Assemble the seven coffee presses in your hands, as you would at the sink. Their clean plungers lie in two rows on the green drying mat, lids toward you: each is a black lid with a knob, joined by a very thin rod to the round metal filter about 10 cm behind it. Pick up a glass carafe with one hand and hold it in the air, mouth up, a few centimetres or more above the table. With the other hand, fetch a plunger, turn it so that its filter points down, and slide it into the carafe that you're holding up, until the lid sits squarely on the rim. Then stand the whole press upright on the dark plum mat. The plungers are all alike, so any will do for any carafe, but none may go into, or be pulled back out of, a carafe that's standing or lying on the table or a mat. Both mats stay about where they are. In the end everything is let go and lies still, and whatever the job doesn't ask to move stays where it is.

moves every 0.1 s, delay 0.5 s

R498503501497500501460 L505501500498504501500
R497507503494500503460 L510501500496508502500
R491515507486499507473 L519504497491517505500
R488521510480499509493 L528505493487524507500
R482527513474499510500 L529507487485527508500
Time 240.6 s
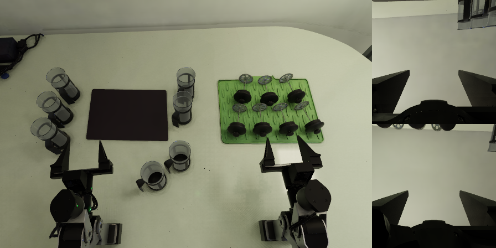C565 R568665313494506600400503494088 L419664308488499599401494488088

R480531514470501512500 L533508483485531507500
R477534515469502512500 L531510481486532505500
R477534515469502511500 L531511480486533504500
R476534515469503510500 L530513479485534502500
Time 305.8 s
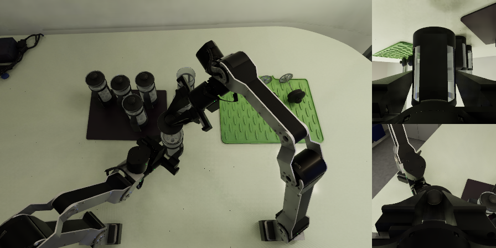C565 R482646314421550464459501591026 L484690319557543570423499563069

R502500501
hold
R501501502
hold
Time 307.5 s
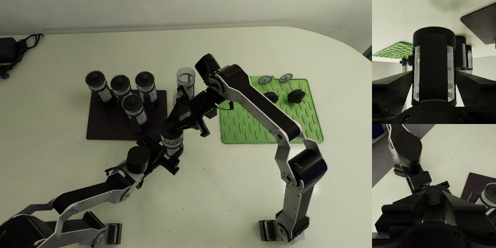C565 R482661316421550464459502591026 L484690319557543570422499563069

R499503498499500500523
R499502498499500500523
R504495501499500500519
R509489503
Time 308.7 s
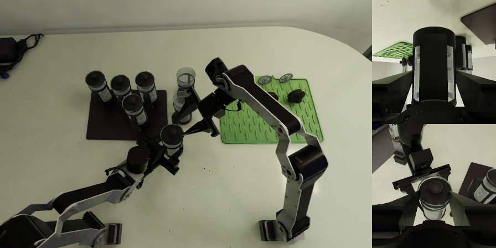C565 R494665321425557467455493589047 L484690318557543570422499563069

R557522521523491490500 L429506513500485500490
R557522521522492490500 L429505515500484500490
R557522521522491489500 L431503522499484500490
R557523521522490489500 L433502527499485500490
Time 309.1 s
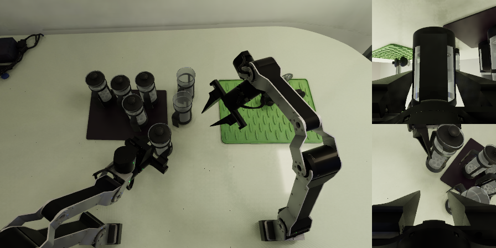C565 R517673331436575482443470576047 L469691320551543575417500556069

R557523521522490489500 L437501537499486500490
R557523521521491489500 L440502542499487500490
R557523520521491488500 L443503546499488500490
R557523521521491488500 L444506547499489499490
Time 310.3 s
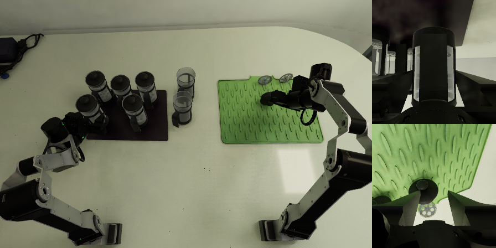C565 R582696360469586542407464505047 L406695352514542590401499516069

L498503499499499499514
L499502499499499499514
L499502499499499500513
L499504499
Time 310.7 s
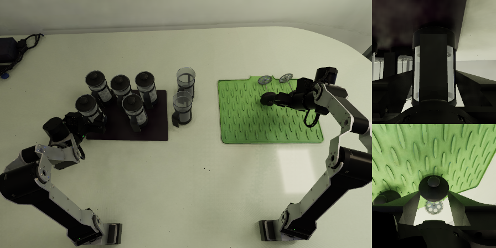C565 R584698361470585544406465502047 L404701353514542590401500515069

L500503499
L500503499
L500503499
L500502500
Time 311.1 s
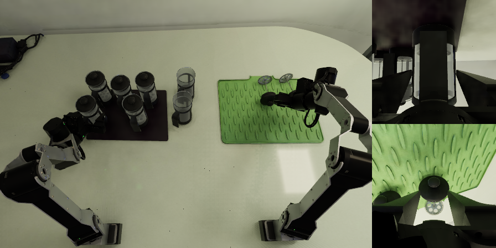C565 R584698361470585543406465502047 L404701354514542590401500515081

hold
L499496494
L498491488
L496476475502500501500
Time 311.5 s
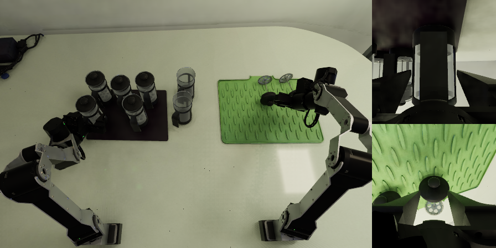C565 R584698361470585543406465502047 L404701353514542590401500515082

L497466464503500502500
L509461461507501504500
L523460463511502505500
L548475466510506504506
L566486470509509502506
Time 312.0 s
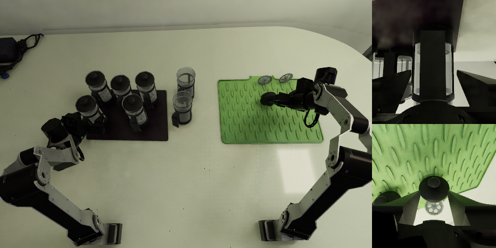C565 R584698361470585543406465502047 L403698349513543589401500515082

L578497477506513500500
L581502483505514500500
L584503491502515500500
L586504496500515500500
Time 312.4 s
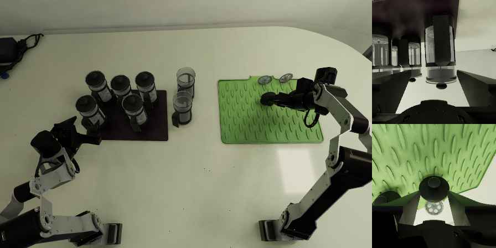C565 R584698361470585543406465502047 L411685336513534593401493516084

L584509505495514500500
L583512511492513500500
L575518517490512500500
L569522520489510500500
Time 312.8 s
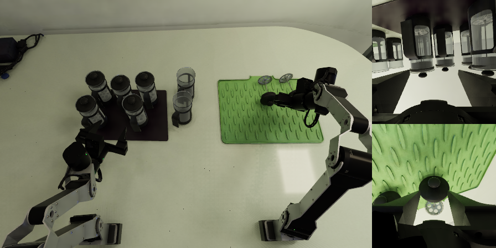C565 R584698361470585543406465502047 L439684332525527593405491529087

L548520517491506500500
L534514512494505500500
L516508506497502500500
L507504502
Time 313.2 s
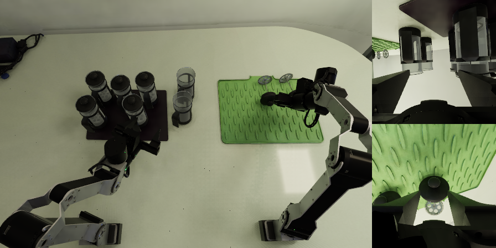C565 R584698361470585543406465502047 L465687335538533586409495542087

L503502499
L502501499
L502501499
hold
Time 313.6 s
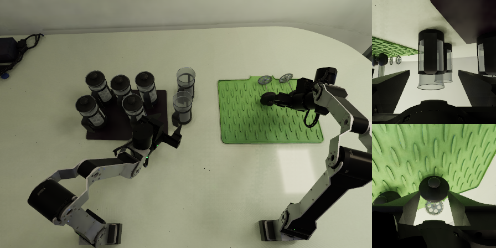C565 R584698361470585543406465502047 L482693342544542579413500549087

hold
hold
hold
R499504502 L503504506
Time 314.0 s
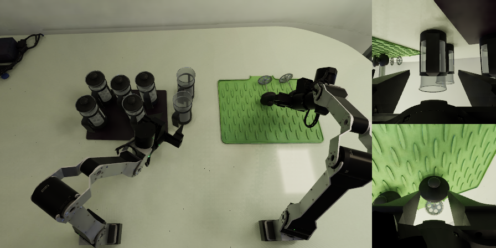C565 R584698361470585543406465502047 L482693341545542579413500549087

R497509504 L507507512
R493519509 L514513524
R491527512 L520517533
R491527510 L520519534
R493521508 L517518531
R496513506 L511512522
R497510505 L507508515
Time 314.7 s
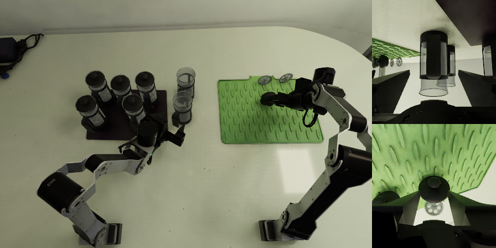C565 R583700362470585544406466502047 L484695344545542579413500549087

R499505503 L503504508
R499501502 L501502505
R500499501500501500460 L499500503501500501460
R500499501500501500460 L499499502501500500460
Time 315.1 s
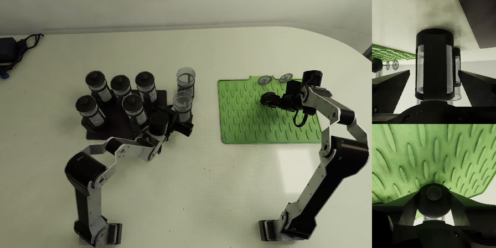C565 R580709366470585543406466502047 L491701355545542579413500549087

R500498501500500500466 L498499501500500500460
R500498501501500500475 L498500501500500500460
R500490501501500500475 L498498501500500500460
R500483500500500501475 L498496501500500500460
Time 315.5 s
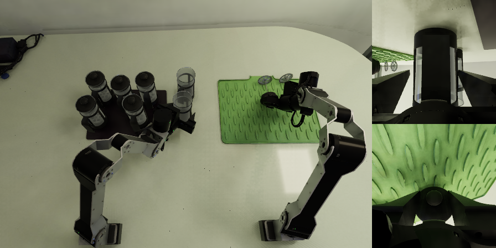C565 R579711367470585543406466502034 L493703358545542579413500549075

R489467496497503504490 L498491501
R479455494494505506490 L498488501
R463448488490507509490 L499483499
R455447484487509511490 L499480498
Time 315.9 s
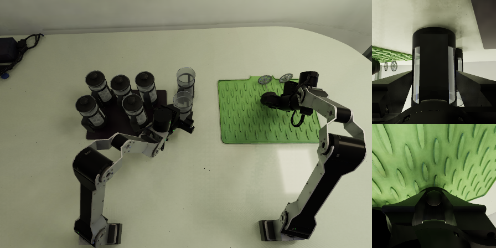C565 R579711367470585543406466502026 L493703358545542579413500549068

R451449480486509512490 L499479493502501499490
R451449480486508512490 L498482487
R451450480485509512490 L497484481502503499490
R451451480485509512490 L497486476502504499490
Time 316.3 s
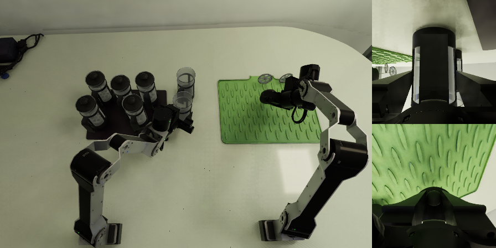C565 R572698362466587535410459515026 L492702357544545578413500549068

R450452479485509512490 L496486472502504499490
R450452478485509512490 L495485469502504499490
R450453478485509512490 L495484467503505499490
R450453478484509512490 L495485466503505499490
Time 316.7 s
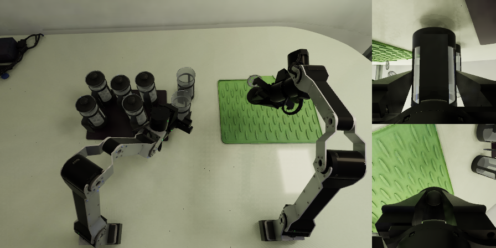C565 R555683354457588521420452535026 L491698355545545578413500550068

R450454477484508511490 L495486466502505498490
R449455477484508511490 L495486466502505498490
R448459476482507511490 L495487468502504498490
R448461475481506511490 L496488470502504499490
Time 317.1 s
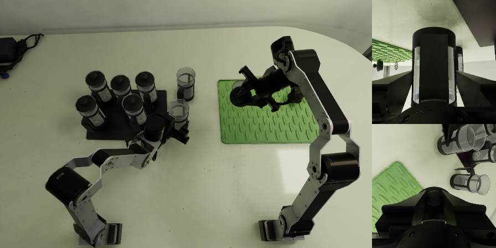C565 R533664343444582505437453561026 L488695342548546575416500554068

R446468474478504511490 L496490475502503499490
R445474472477503510490 L497490479502503498490
R448486473477500508490 L498491484502502498490
R451493474478498507490 L498492487502502499490
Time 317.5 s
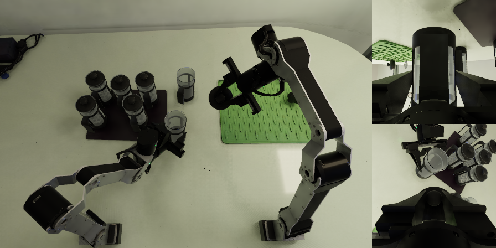C565 R513648333432573493453463580026 L486693330553545572419500559068

R466499483484498505490 L499493491
R478502489490498504490 L499494494
R491501496495500502490 L500494497
R497500498 L501495499
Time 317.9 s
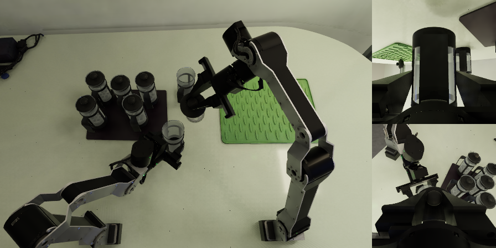C565 R492637321423559475461487591026 L485691321556545570422500562068

L501495500
L501495501
L501495501
L501496501
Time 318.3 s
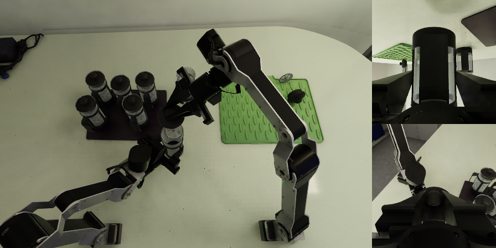C565 R482637316421550465459500591026 L485691319557545569423500563068

L501496500
L500498500
hold
hold
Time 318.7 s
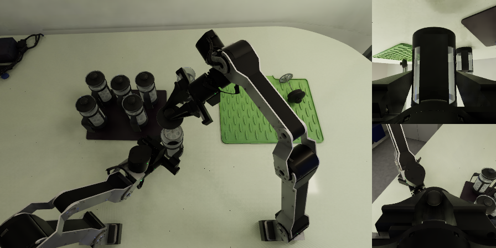C565 R482638316421550465459501591026 L485691319557544569423500563068

hold
R499501500
R499502499
R499507499
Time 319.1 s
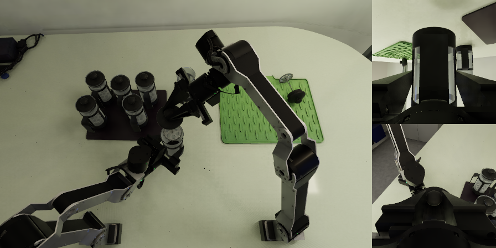C565 R482637315421550464459501591026 L485690319557543570423500563068

R500511499
R501514499
R501515499
R501515500
R501516500
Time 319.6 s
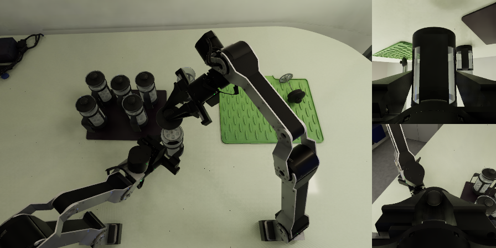C565 R482638315421549464459501591026 L485690319557543570423500563068

R501510500
R501504499
hold
hold
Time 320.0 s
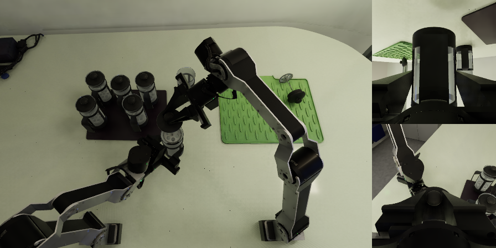C565 R481644315421549464459501591026 L485690319557543570423500563068

hold
hold
R501508501
R501518502501500501490
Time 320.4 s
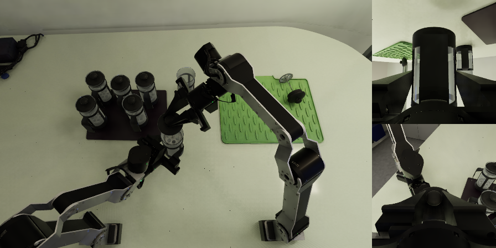C565 R482647315421550464459501591026 L485690319557543570423500563068

R502532501
R502542500499500501490
R502541500
R502537500
R502527501
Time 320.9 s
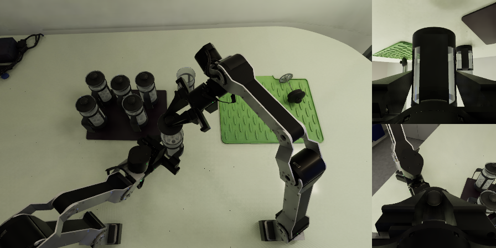C565 R481648315421549465459500591026 L485690319557543570423500563068

R502520501
R502512501
R501507501
R501504502499501500523
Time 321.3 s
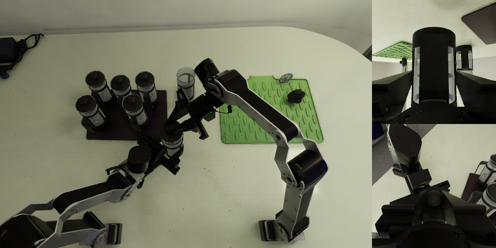C565 R481663315420548464459499591026 L485690319557543570422500563068

R501503502499501500523
R507497504499501499519
R512491506
R525487513504500499500 L492500502500499500490
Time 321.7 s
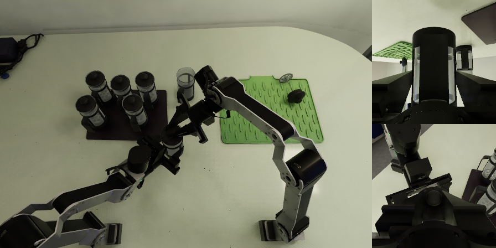C565 R481667315420548464459500591026 L485690319557543570422500563068

R535487517507499499500 L484501503500497500490
R550497521513497496500 L463503506500492500490
R559506523518495494500 L447504508500489500490
R563514524519494493500 L433504511500485500490
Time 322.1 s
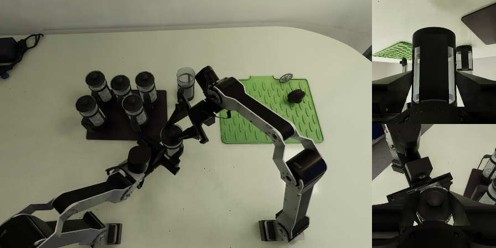C565 R483667315420548464459502591047 L485690319557543570422500563068

R563517523519493493500 L428505511500484500490
R563520522519493493500 L426505513501483500490
R563520522519492493500 L426505515500482500490
R563521521519492492500 L433504525500482500490
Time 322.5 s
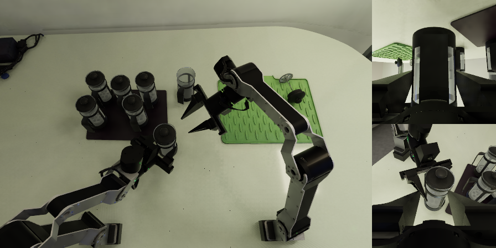C565 R501664323424557469453485587047 L473691320551544574418500557068

R563522521518492492500 L440504535500483500490
R563521521518491493500 L455507545500486500490
R563522521518491492500 L466510551500488500490
R563522521518491492500 L481518537499492500490
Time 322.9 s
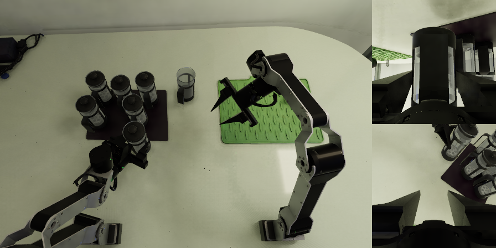C565 R522670331431569478443466575047 L450693324538543582409500542068

R563521521519490492500 L489524522499495500490
R565522521518491492500 L496523508
R565522521518491492500 L498519503
R565521521518491492500 L499511501
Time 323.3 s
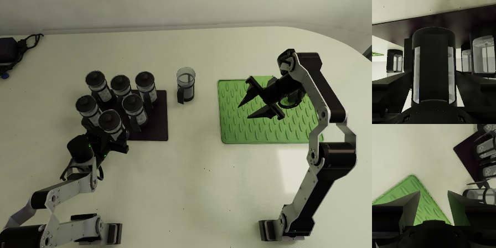C565 R546677340440579490430454554047 L430693336521542589403500523068

R564521520518490491500 L499506501
R565522520519490491500 L499503500499500499515
R565522520519491491500 L499501500499500499515
R561521518517492492500 L498501500499499500513
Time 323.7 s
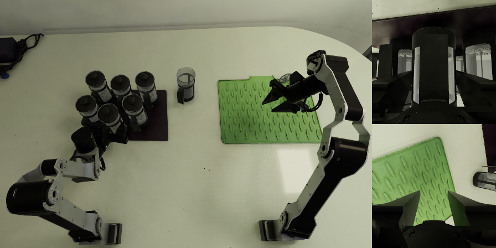C565 R573685350449586507418449525047 L427701344516542589402499518068

R555519516516492493500 L499502499
R539514512511495495500 L500504499
R527510508507497496500 L500503499
R513505504503498498500 L500502499
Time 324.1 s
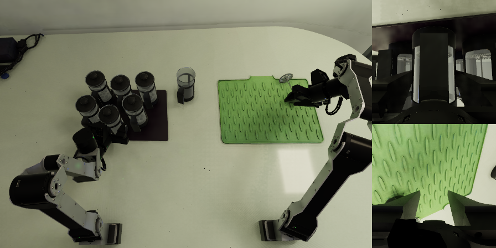C565 R594692358456587522411455501047 L426702344516542589402499517074

R506503502 L500502499
R503502499
R503502499
R502503499
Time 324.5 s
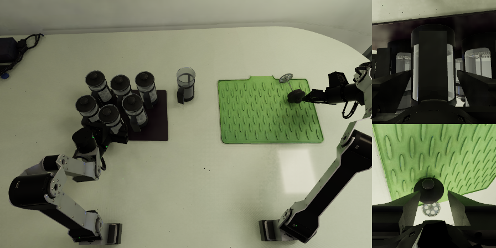C565 R613697364461585535408464484047 L426701344515542589401500517082

R502503499
R502502498
R501501499
hold
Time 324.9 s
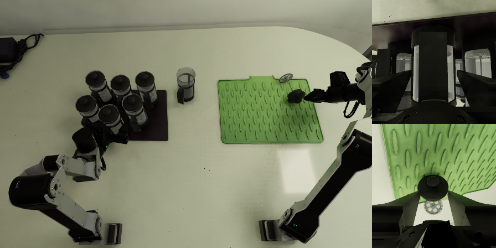C565 R613698365461585536408465483047 L426702344515542589401500517082

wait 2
L499496495
L498492490
L496480479
L494471471502499501500
L503462469506498503500
L513458469508497505500
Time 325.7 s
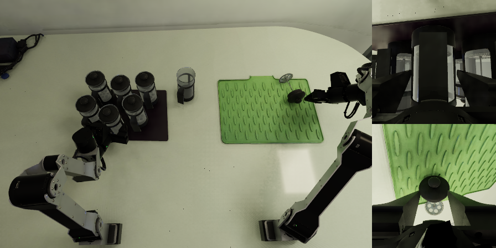C565 R614698365461585536408465483047 L426702344515543589401500517082

L532467473506499504500
L546476477506501502500
L560487491503505500506
L567497503499507500506
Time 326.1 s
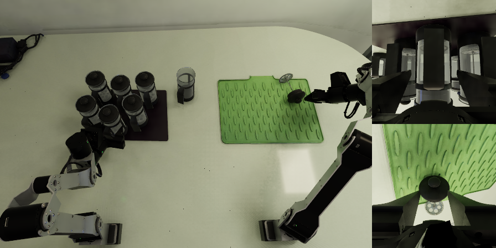C565 R614698365461585536408465483047 L425695336513544589401499515082

L570504518497508500500
L571507528497508500500
L566511537497507500500
L563513543497506500500
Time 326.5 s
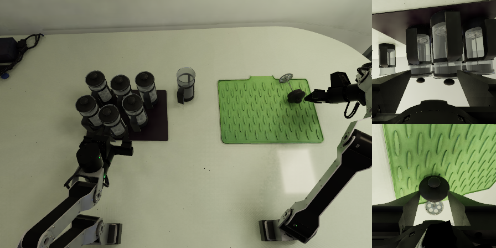C565 R614698365461585536408465483047 L436685327507539592401494510083

L556514549498505500500
L552514553499505499500
L544515552499505498500
L540515550499505498500
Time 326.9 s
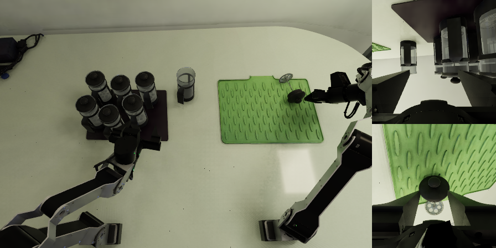C565 R614698365461585536408465483047 L463686337515541590402496519087

L527512537499503499500
L516509526
L507506512
L503502506
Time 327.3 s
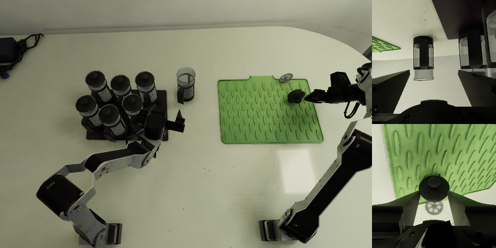C565 R614698365461585536408465483047 L482690356522542588403498525087

L500502502
hold
hold
hold
